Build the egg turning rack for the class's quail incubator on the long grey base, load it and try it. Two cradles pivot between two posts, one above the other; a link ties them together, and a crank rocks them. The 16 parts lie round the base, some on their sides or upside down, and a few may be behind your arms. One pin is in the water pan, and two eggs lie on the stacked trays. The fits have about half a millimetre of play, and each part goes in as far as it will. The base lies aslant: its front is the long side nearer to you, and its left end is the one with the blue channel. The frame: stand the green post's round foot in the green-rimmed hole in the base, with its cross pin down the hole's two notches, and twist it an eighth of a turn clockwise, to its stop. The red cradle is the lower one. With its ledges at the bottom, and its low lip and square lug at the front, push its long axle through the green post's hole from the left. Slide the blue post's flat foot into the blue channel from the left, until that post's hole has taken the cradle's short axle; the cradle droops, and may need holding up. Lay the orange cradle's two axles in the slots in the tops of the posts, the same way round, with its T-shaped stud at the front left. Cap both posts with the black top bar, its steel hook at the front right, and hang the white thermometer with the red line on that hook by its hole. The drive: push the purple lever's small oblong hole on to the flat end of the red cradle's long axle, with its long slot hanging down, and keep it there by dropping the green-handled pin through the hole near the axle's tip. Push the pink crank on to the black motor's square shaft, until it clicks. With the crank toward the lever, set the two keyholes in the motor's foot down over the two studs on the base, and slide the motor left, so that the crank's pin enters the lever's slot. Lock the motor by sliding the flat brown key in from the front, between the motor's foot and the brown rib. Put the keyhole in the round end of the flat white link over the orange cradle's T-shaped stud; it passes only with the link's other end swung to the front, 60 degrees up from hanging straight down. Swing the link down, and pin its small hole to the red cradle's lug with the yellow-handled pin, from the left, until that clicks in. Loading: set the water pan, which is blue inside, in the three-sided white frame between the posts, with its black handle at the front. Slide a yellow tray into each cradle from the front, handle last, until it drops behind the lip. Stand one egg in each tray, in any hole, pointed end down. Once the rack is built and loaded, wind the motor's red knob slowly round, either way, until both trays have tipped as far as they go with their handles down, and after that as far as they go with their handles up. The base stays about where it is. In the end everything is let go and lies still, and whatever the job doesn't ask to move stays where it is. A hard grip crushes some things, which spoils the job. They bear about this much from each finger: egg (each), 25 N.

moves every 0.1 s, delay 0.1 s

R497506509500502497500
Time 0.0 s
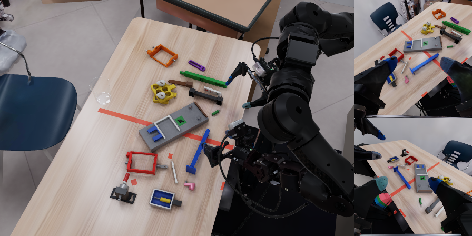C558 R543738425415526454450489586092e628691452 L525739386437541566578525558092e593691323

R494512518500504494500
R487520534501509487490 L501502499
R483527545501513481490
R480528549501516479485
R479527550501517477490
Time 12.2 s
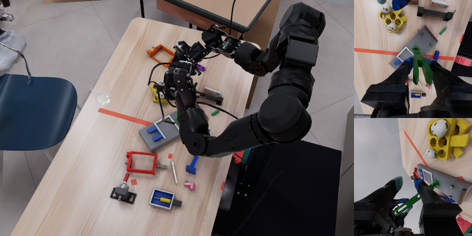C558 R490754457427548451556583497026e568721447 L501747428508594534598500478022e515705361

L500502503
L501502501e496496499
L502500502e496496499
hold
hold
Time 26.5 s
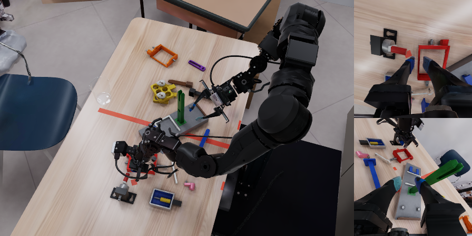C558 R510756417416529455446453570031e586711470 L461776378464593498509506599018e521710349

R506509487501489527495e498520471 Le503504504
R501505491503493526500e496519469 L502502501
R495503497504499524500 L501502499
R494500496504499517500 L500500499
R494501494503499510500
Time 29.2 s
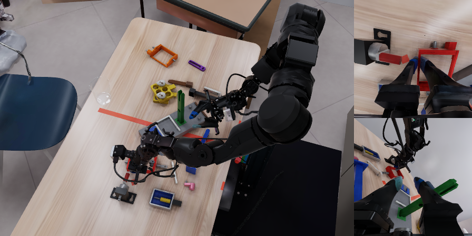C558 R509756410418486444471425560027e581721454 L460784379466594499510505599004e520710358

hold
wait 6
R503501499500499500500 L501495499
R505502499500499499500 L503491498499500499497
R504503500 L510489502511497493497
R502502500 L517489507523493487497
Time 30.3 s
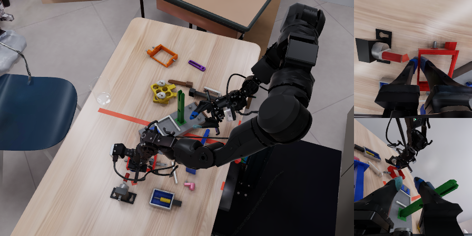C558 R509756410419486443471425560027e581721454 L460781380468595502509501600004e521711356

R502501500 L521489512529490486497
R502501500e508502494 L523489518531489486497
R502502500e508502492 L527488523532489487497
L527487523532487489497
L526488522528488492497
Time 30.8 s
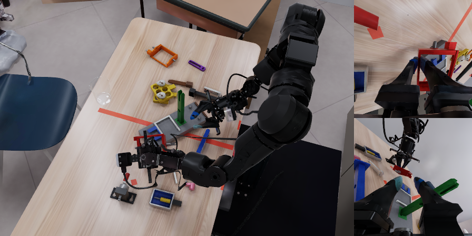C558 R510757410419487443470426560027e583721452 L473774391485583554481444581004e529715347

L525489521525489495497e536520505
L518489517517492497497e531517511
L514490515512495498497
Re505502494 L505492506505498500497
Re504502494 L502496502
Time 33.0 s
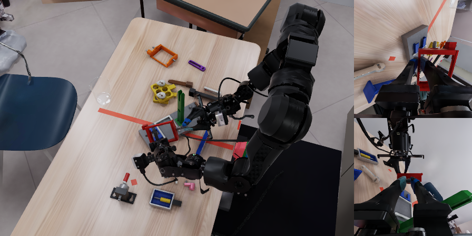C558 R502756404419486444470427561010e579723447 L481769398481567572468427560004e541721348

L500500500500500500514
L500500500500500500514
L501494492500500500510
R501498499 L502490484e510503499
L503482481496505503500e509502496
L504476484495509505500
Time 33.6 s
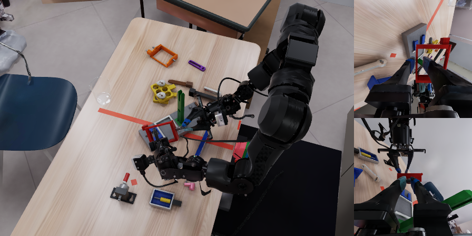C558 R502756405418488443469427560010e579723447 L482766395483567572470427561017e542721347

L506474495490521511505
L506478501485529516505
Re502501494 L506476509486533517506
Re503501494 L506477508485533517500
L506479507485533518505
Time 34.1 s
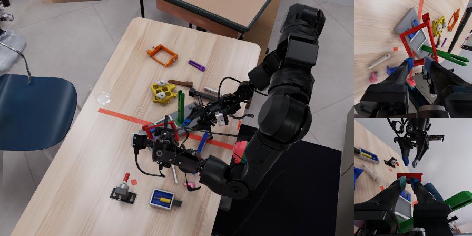C558 R503756405419487443470426560010e579723446 L488753396501580560523441578025e535717342

L506479508485533517500e472480492
L505481508485533517505e470478494
L504481507485533518500
L503484506487529515505
L501486506489525513500
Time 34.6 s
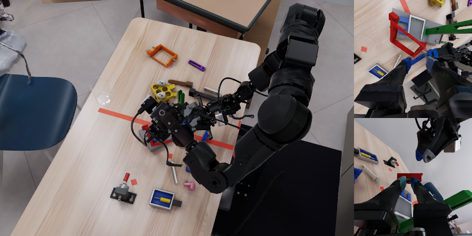C558 R502756405419487443470426560010e579723446 L492744400506593538574471560031e524710341

R501500504504497502491 L498492504492518510500
R502500509509495504491 L496497500495511507500
R507499515518491507491 L496500498497504504500
R510496518525488511491 L497501498e492487493
R513492517528485514491e509489530 L497500498e491484491
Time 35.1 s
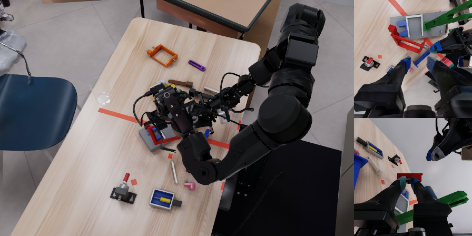C558 R505757408425494434469415543010e580721452 L493742402503596527590485542034e518704342

R514491516530484515491e510486529 L495499497
R513490517530486515491 L497499499
R515491517530485514491 L498500499
R514489515529484514491 Le494487494
R514489513529484514491 Le492484494
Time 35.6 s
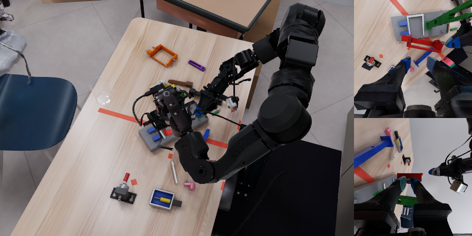C558 R516755417449525417490403477010e585713468 L493742402502596527590486542034e516700340

R512490510525486513491 L497500497
R509489508521488512491
R503491504515492508491
R499491501509496506491 Le495488496
R497493500504498504491 Le495489496
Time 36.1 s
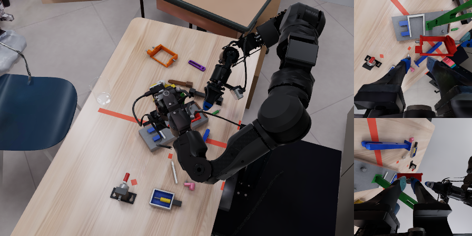C558 R520753420460546421511416447010e587705476 L492742401502596527590487542034e514697339

R497495500e496494505 L498499498
R497498501e496495505
R497497501
R497497502
R497497502
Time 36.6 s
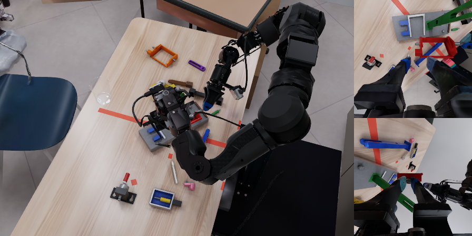C558 R520752420461547421513418445010e586704477 L492742401501597526589487543034e513695338

R498498501
R499498500
hold
hold
hold
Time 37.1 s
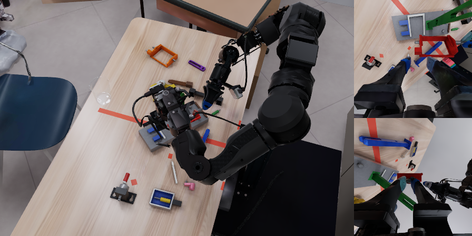C558 R520752420459546421513418445010e586704477 L492742401501597526589487543034e513695339

hold
L500506502
L500513504501500500500
L501518504
L503520505
L502518505
L502516505
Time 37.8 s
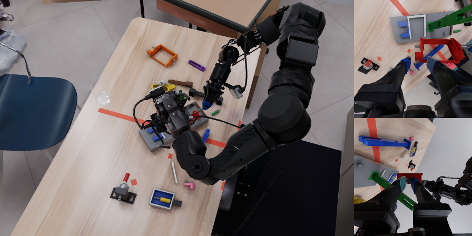C558 R520752420459546421513418445010e586704477 L492748403501596528589487543034e514697340

L501509503500500499466
L502504501500501499466
L500501501500501500482
L500501501500500500483
L500501500500500500483
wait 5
R500499500500500500514
R499499501500500500514
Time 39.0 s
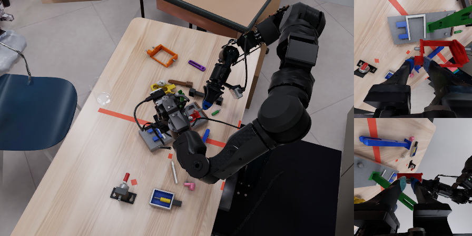C558 R520752420460546421513418445012e586703478 L492751404502596528589486543019e514698341

R504495508500500500511
R510494516 L501499501
R511493523497505494500e508479513
R511494526493509489500e509479512
R504501523488515482500 L493502496503500502490
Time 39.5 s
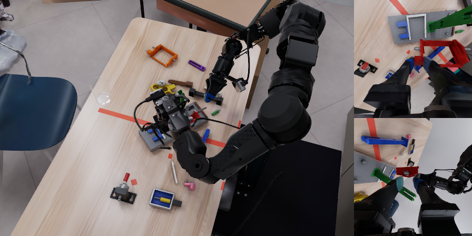C558 R522747426458543420508414450023e588699481 L492751404501596527589486543019e515699340

R498506517482522476500 L486505490506499504490
R497511515480524473500 L477511484513495510490
R498512514480523473500 L471513483520493515490
R497512513480523473500 L476515484522494515490
R497512512480523473500 L478514488522495515490
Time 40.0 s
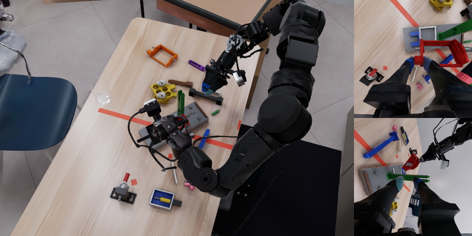C558 R520747434443535425458410490023e591696481 L482755400483585549589492545019e520700332

R497511511480523474500 L480514490522494515490
R497511511479523474500 L481513492521494514490
R497511510479522474500 L483514495520494514490
R497511510479522474500 L483514499520494514490
R497511509479522474500 L487513506517496510490
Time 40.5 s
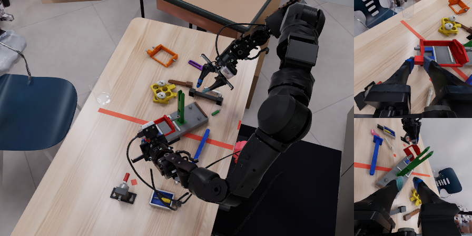C558 R516750440430537439431444546023e593698480 L472760397457551575586498550019e527705330

R497510507478522474500e507508493 L489513510512496508490
R497508505480520477500e507508492 L499507512507497505490
R498507505483517480500 L508502511503498501490
R500506502488511486500 L507499507
R501504500492506491500 L503498504
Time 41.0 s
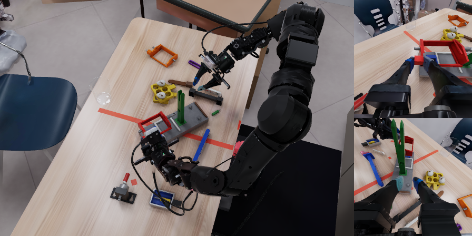C558 R513754445426548453445495583023e595700478 L472766402450536579584499554019e529712338

R503504498496502495500 L499497501
R503503498 L498497502
R503503498 L498497502
R503503498 L498497501
R504503498 L498498500
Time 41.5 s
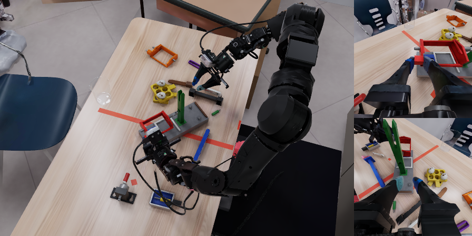C558 R512754445426549453447500585023e595701477 L472765402450535579584499554019e529712338

R503502499 L499498500
R502501500
hold
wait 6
L502499500
L503498500499501501490
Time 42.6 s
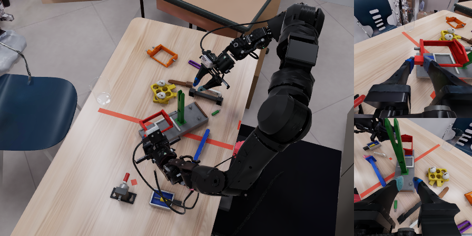C558 R513755445427549453446501584023e596701477 L471764403450534579584498554019e529712338

L503499500
L502501499
L502502499
L502502499
L502502499
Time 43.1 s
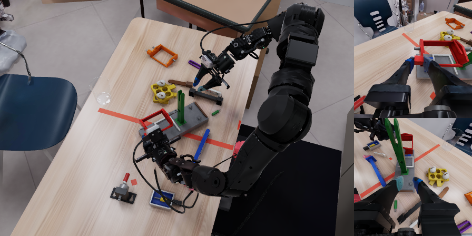C558 R513755445427549453446501584023e596701477 L472763403450534579584499554019e529712337

L502502499
L501502499
hold
hold
L501501499
L502502499
L501502499
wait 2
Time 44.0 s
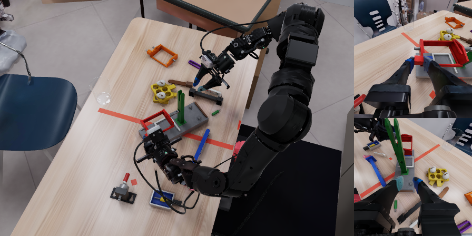C558 R513755445427549453446501584023e596701477 L472764403450534580584499553019e529712337

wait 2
L502499502
L504499503500499500490
L507499504
L508500504
L506500504
L506500504
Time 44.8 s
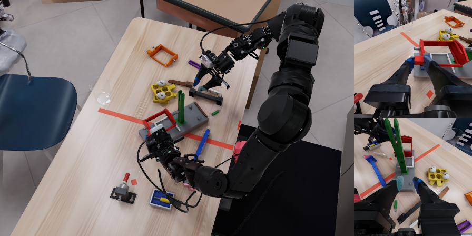C558 R513755445427549453446501584023e596701477 L475764404449534579584500554019e531712336

L506500505
L506500504
L506500504
L507500505
L506499505
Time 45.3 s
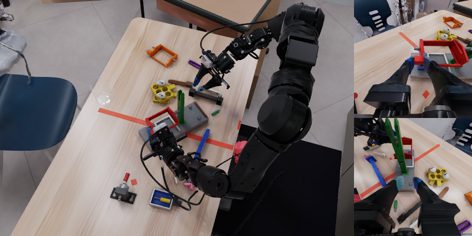C558 R513755445427549453446501584023e596701477 L477764406449534579584500555019e531713336

L506499506
L507499506500501499490
L507500505
L508500505
L509501506
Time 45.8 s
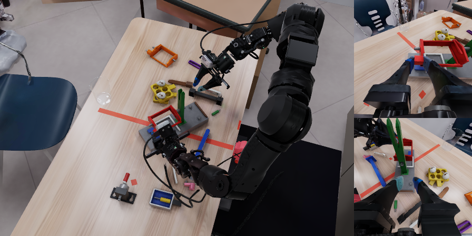C558 R513755445427549453446501584023e596701477 L479764407449534579584499554019e532713336

L506500505
L503500503
L502500502
L502500502
L502500502
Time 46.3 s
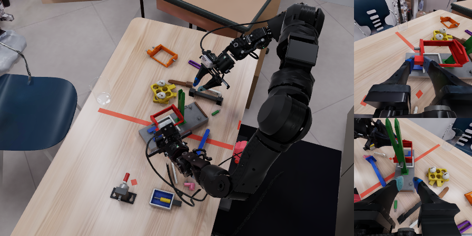C558 R513755445427549453446501584023e596701477 L481764408449535579584499554019e533713335

hold
hold
hold
L499501500502500499490
L497502499503499497490
L496504499504499496490
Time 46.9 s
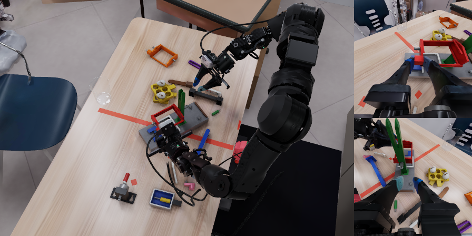C558 R513755445427549453446501584023e596701477 L481764409450534580584498554019e533713336

L497505499503500496490
L498503500502500497490
hold
hold
hold
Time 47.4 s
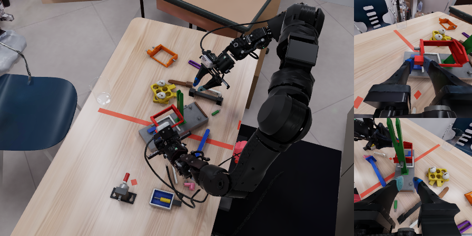C558 R513755445427549453446501584023e596701477 L481766408451534580584492554019e533714336

L500500500500500500514
L501500499500500500510
L505497491500500500507
L508494483
L518500483490505500500
L527506489481511500500
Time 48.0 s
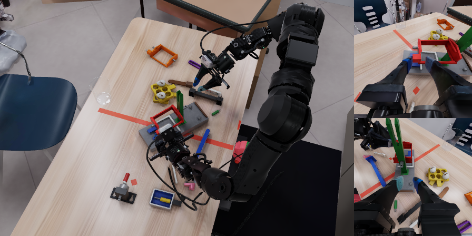C558 R513755445427549453446501584023e596701477 L484765404453538580585494552028e533712333

L532508500475517500500
L530509505470520500500
L527506509470521501500
L526506508471521501500
L527508508471521500505e492508520
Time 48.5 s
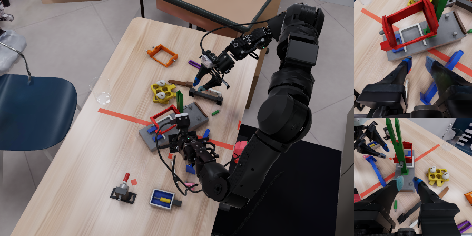C558 R513755445427549453446501584023e596701477 L501772405481578560598511518028e529708333

L526507508471521500505e495514528
L526508506470520500505
L526509503469520500500
L522508500473518500500
L520508496476515499500e507513533
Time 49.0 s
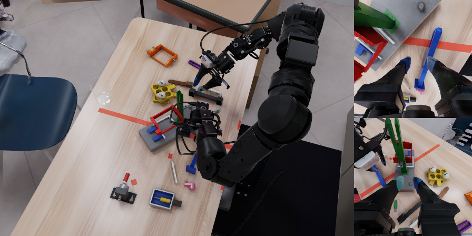C558 R513755445427549453446501584023e596701477 L515776408496598519597508477034e525712346

L514507491482510499500e511512519
L513506489489506499500
L505504489494502500500
L502503495
L499501497
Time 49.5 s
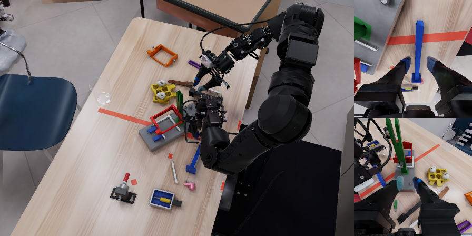C558 R513755445427549453446501584023e596701477 L520778405498600497593500462035e527715354

L499501497
L499501497
L499501497
L500501498
L500501498
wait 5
L499508498
L497515497499500501500
L498519497
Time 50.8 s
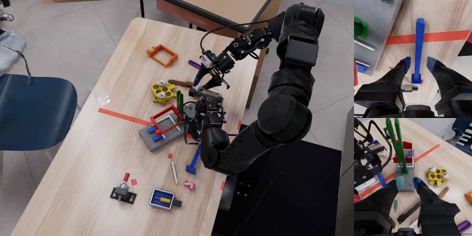C558 R513755445427549453446501584023e596701477 L519781403498600495593500463035e527716354

L500518500
L502510502500501500466e508505503
L501503501500501500466e507504501
L502500503501500499481
L501499503501500500488
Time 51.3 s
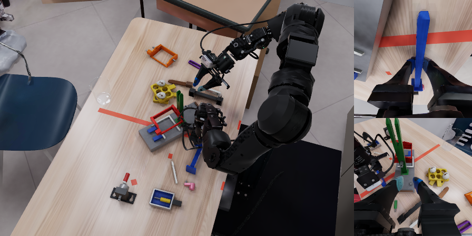C558 R513755445427549453446501584023e596701477 L519786403497600495593501463014e529717355

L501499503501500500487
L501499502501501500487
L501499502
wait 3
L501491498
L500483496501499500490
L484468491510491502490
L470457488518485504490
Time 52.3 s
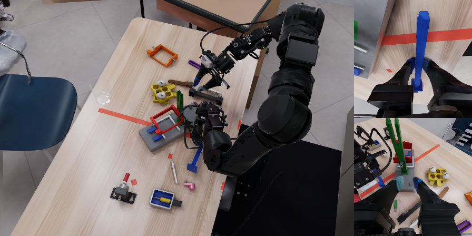C558 R513755445427549453446501584023e596701477 L519779402499600502594502466014e529715349

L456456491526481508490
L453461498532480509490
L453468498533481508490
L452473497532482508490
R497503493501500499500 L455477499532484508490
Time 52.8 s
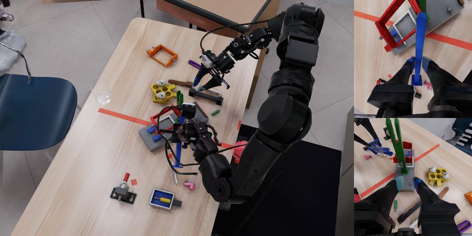C558 R513755445427549453446501584023e595701477 L498761401480586547598521503007e531709331

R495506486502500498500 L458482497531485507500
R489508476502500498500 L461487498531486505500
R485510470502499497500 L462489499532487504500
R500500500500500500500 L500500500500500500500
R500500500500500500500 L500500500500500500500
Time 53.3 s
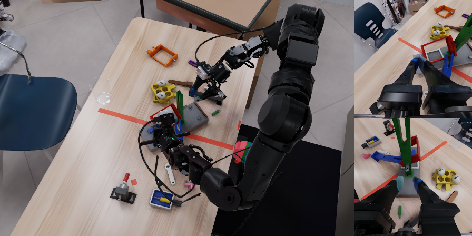C558 R511758436429552452445502583023e593707473 L481754402460554574591521535000e535709327

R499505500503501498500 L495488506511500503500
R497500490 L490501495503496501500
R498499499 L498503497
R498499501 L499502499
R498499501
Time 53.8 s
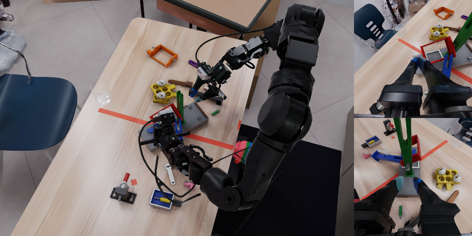C558 R511759436430555454446501584023e593707473 L480750404458545579591521536000e535709327

R498499501
hold
hold
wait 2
L505509496495501498514
L511517492490501496506
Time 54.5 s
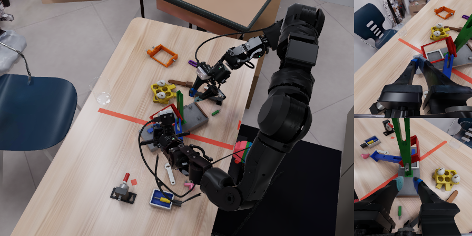C558 R511759436430555455446501584023e593707473 L480752403458547578591521536004e535709327

L518521490482502492508
L521520489475503489506
L522516493473504488515
L521513496473505488511
L522514498472506487515
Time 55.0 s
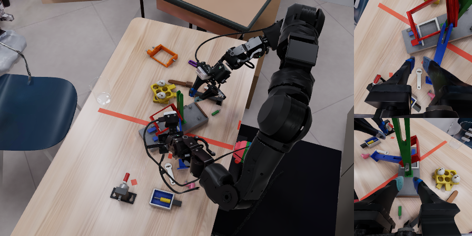C558 R511759436430555455446501584023e593707473 L490764397475584547596514525022e532709331

L521514497470505486511
L518513499472504487516
L516512501475504489512
L511509504482503493507
L505505507489502495500
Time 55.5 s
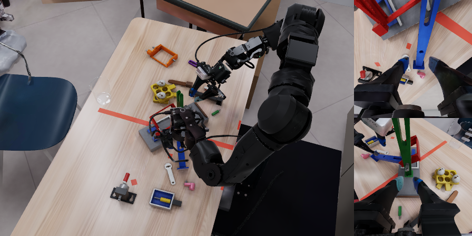C558 R511759436430555455446500584023e593707473 L500771396497600504599502514044e525712344

L501502504495500498500
L499500502
hold
hold
L499508499
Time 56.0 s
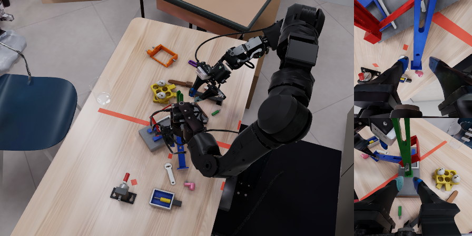C558 R511759436430555455446500584023e593707473 L501772398499600500599500514044e524713349

L499516499500502501500
L500518499
L502518499
L501510500500500499460
L501504499500500499460
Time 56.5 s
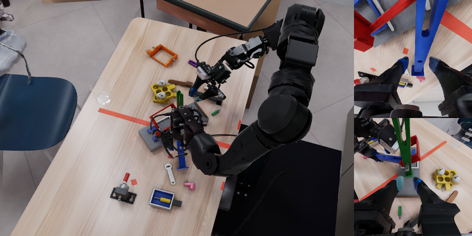C558 R511759436430555455446500584023e593707473 L500779397499600500599501513029e525713351

L500500500500500500472
L500500501500500500479
L500500501500500500479
L500500501500501500479
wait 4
L500493493
L501485486501499500490
L504484485513503500490
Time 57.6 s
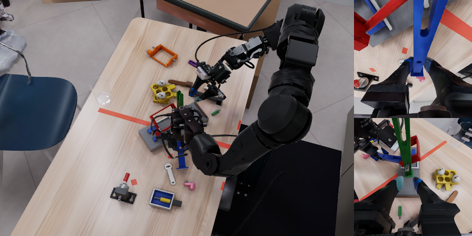C558 R511759436430555455446500584023e593707473 L501777395499600500599501512022e526712346

L507486490526507501490
L512489489528509501490
L514491490526509501490
L513491491524508500490
L511492490522507500490e507479473
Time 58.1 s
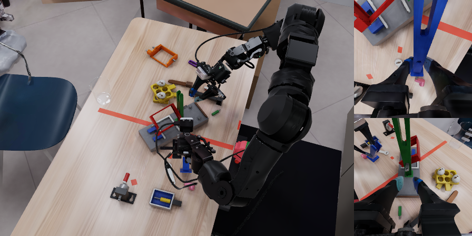C558 R511759436430555455446500584023e593707473 L507772391503589546600499497022e532707327

L510492491521507499490e503480480
L510493490519508498490
L508494490518506498490
L509495490518506497490
L510495490518506496490
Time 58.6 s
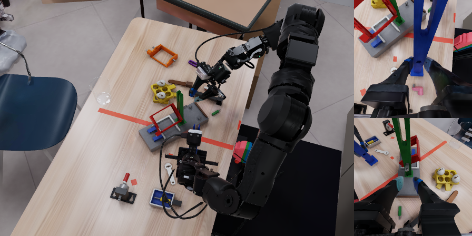C558 R511759436430555455446500584023e593707473 L513767389514564575598501481022e534701321

L507495491518505496490e493498503
L506498490516506495490e491502508
L504500489515507496490
L501502489512504497490
L501506487508502498490
